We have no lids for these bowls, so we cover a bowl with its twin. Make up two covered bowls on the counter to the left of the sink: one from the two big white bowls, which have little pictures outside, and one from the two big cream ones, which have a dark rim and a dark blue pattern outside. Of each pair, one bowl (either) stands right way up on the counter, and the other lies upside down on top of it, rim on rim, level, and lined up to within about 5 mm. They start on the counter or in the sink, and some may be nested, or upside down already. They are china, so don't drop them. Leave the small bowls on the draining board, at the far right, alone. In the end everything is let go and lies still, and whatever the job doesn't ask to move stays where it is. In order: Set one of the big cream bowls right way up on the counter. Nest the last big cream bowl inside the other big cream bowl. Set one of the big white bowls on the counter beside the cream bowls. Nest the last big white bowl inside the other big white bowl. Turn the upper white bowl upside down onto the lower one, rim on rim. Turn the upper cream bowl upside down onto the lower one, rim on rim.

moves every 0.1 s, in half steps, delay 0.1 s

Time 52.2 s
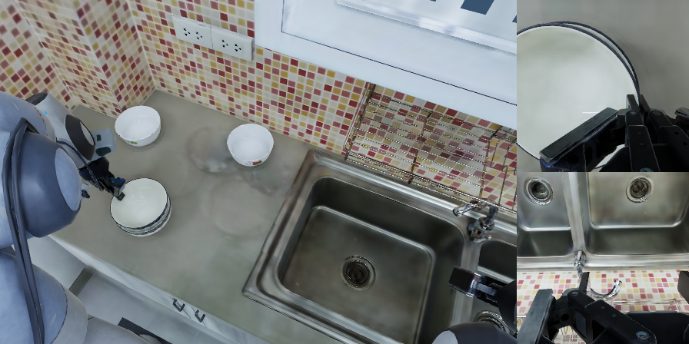C558 R594647287519590540409500543088e519600159 L406720368522597489412524540005e427579292

L503500497502500499537
L502500499502500499524
L499496503502500499511
L498494505
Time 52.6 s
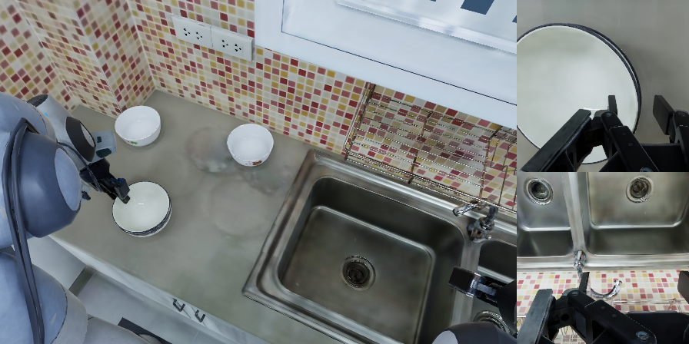C558 R594647287519590540409500543088e519600159 L407721366522597489412525540042e427579292

L499494507
L498494505
L498496505
L498496505
hold
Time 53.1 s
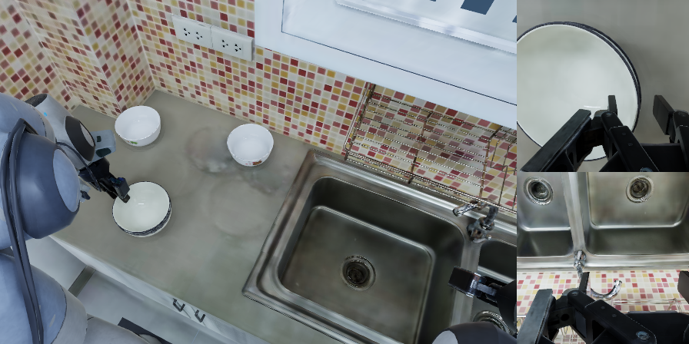C558 R594647287519590540409500543088e519600159 L407720367522597490412525540042e427579291

hold
L496496502
L496490502
L493466510501502502500
L488444516503504501500
L487428541509512505500
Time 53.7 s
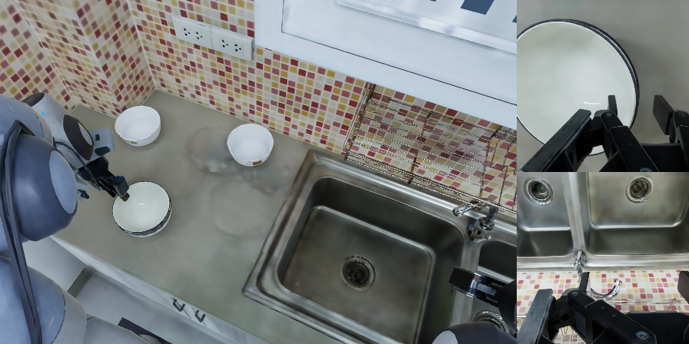C558 R594647287519590540409500543088e519600159 L407718369523597492412524541042e426578289

L489420559515520509500
L500432594526532515500
L512448621534544518500
L520468644541550523500
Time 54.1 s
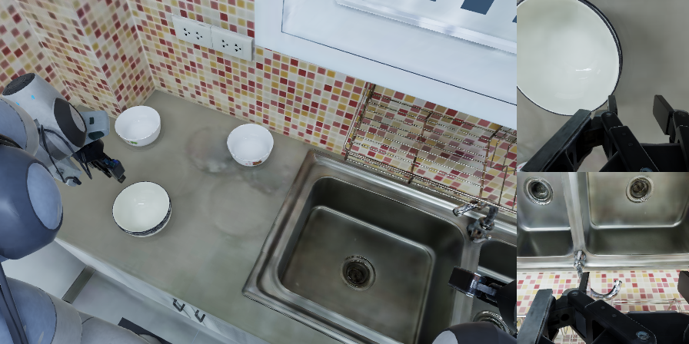C558 R594647287519590540409500543088e519600159 L406708379520598502416516551042e425577285

L526484659544554526500
L530506657541550523500
L526528653536544523500
L519556632524534520500
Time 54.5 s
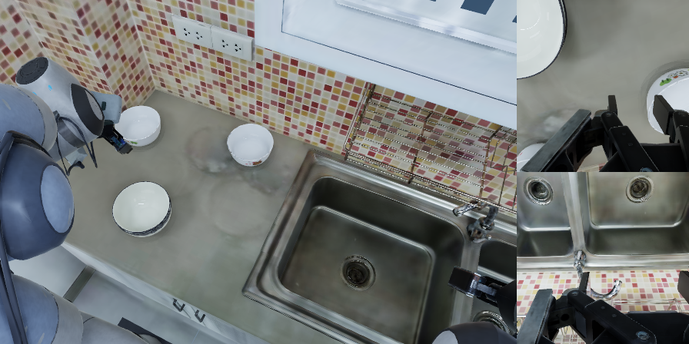C558 R594647287519590540409500543088e519600159 L411701402514596526433489574042e429579290

L514576612516526517500
L506582583506516515500
L501580563502510510500
L497562543499504507500
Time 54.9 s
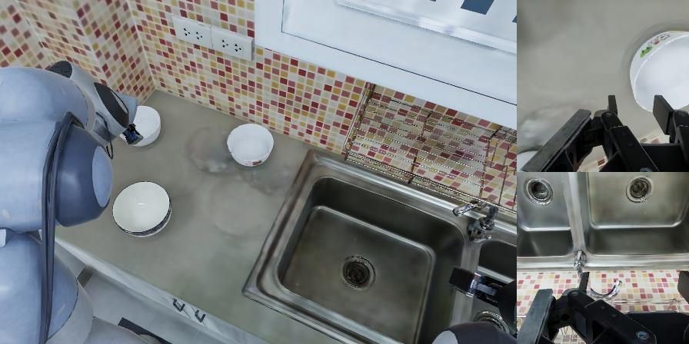C558 R594647287519590540409500543088e519600159 L413708414511594533442479579042e433582300

L498544531
L499528522
L501520517
L502518514
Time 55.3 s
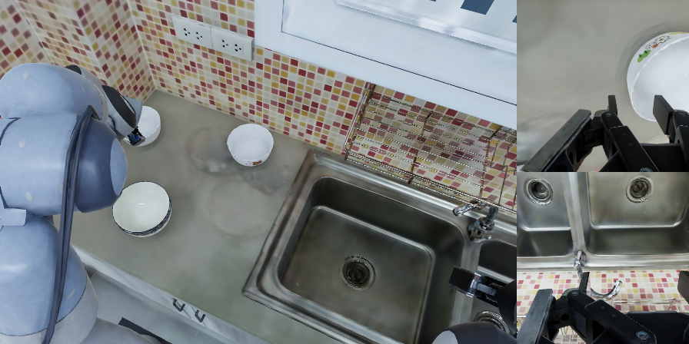C558 R594647287519590540409500543088e519600159 L412712416509594533443478579042e435585306

L504518514
L504518514
L504518514
L503518512
L500516511
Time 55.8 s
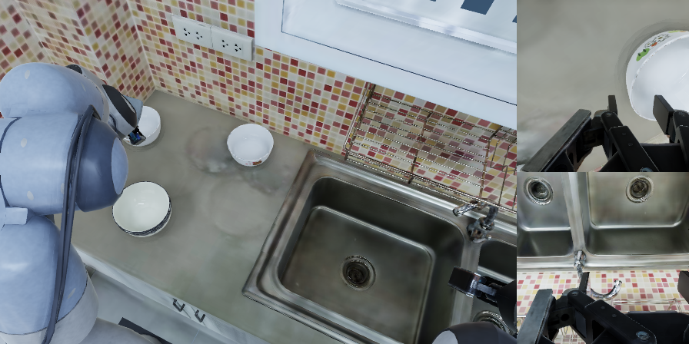C558 R594647287519590540409500543088e519600159 L413713417509594533443478579042e435586306

L499512507
L499506503
hold
L501494497
